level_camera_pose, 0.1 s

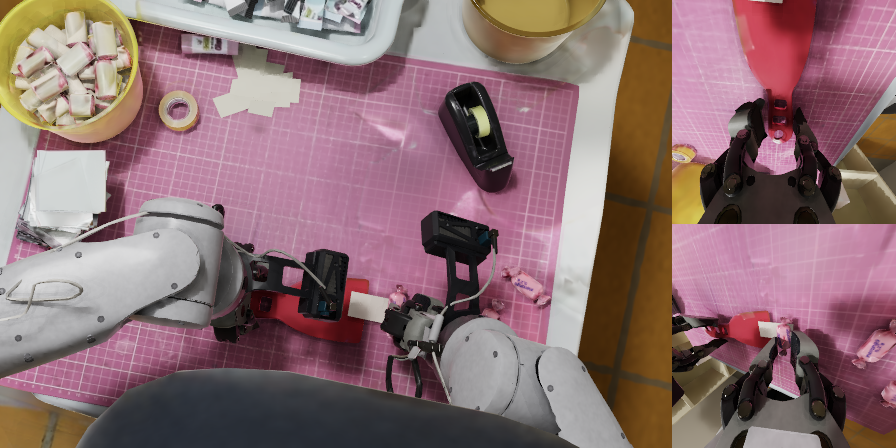R 70 1022 89, -36 88 33, 89 42 -16, 17. L -92 1027 104, 19 98 -2, -12 0 -99, 36. Camera 1052, 0 98 18, 100 0 0
R517755272464588533589542484017 L477757276519598498488500401036

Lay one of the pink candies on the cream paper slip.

R517755273464587533589543484012 L477757276519598498488500401000
